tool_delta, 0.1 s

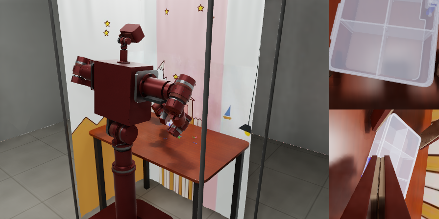R 27 800 1962, 10 75 65, 44 -62 65, 0. L 28 838 2045, 41 84 -35, -73 8 -68, 74. Camera 861, 0 34 94, 100 0 0

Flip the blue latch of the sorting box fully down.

R500500500 L497503499500502496500
